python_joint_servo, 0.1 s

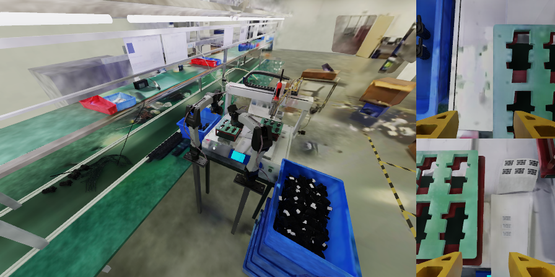R joints 50 87 83 -53 32 39, 305 -1 397, 71 2 -71, 3 -100 0, 33. L joints -2 87 90 -62 -1 -4, 372 220 404, 53 1 -85, 4 -100 1, 39. Camera -639 -262 1052, 66 38 -64, 50 -87 0
right.servo_j([0.875, 1.517, 1.444, -0.926, 0.567, 0.680])
right.gripper.move(0.033)
left.servo_j([-0.041, 1.516, 1.572, -1.078, -0.025, -0.074])
left.gripper.move(0.039)

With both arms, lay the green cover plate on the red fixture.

right.servo_j([0.878, 1.492, 1.461, -0.934, 0.599, 0.658])
right.gripper.move(0.032)
left.servo_j([-0.039, 1.489, 1.570, -1.085, -0.036, -0.065])
left.gripper.move(0.038)
